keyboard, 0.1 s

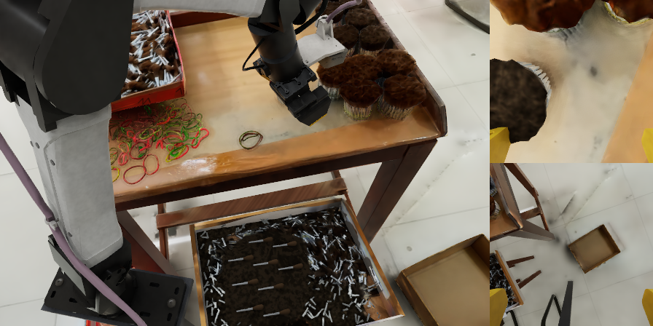R 463 214 263, 5 89 45, 99 2 -16, 94. L 52 458 436, 24 96 16, 49 3 -87, 92. Camera 518, -7 83 55, 100 8 0

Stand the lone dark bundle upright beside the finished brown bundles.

L> a2 r3 w10 k1 e1 j1
